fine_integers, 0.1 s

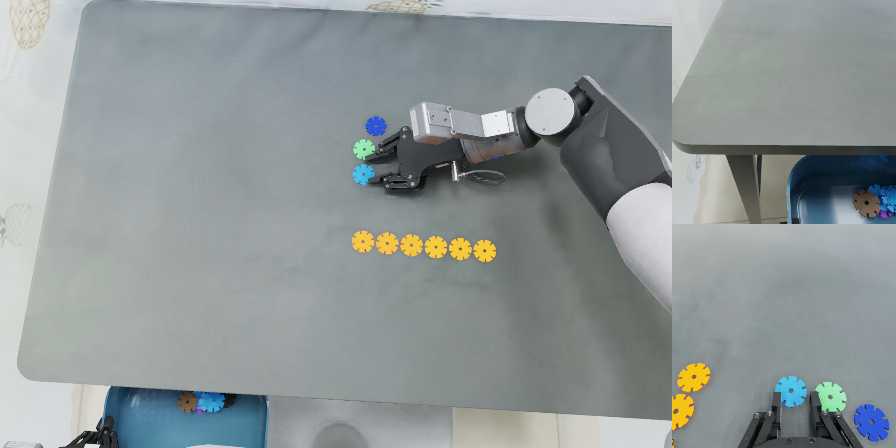R 449 -38 13, -10 83 -54, 99 14 3, 26. L 71 340 -61, 74 -6 -67, -1 -100 7, 3. Camera 147 6 854, 25 2 -97, 4 -100 -1
44908,-3795,1278,-14757,-17249,-8352,2643,7105,33960,-6059,28030,287,12481,264

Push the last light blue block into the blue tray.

43993,-2403,1262,-14340,-17492,-8141,2588,7112,33947,-6061,28026,271,12488,0
